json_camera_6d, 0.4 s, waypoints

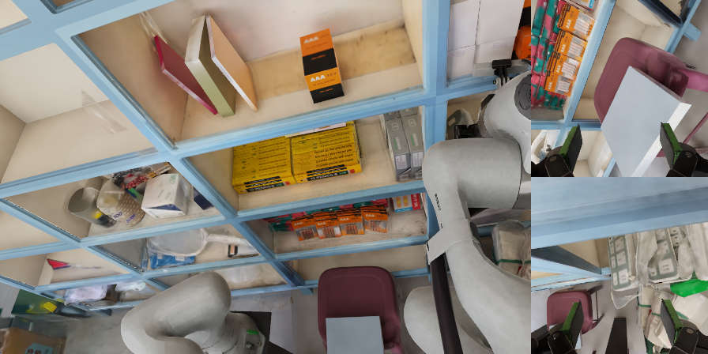R 444 -81 774, 33 4 94, 94 -5 -33, 87. L 305 562 1155, 20 -53 82, 66 69 28, 88. Camera 1006, -33 -51 -79
{"right": {"position": [0.444, -0.081, 0.774], "rotation": [-0.040, -0.998, 0.052, 0.944, -0.055, -0.326], "gripper": 0.087}, "left": {"position": [0.305, 0.562, 1.155], "rotation": [0.719, -0.490, -0.493, 0.665, 0.693, 0.280], "gripper": 0.088}}

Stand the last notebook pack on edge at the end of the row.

{"right": {"position": [0.444, -0.081, 0.773], "rotation": [-0.040, -0.998, 0.051, 0.944, -0.055, -0.326], "gripper": 0.087}, "left": {"position": [0.339, 0.607, 1.203], "rotation": [0.941, -0.173, -0.289, 0.319, 0.734, 0.599], "gripper": 0.088}}
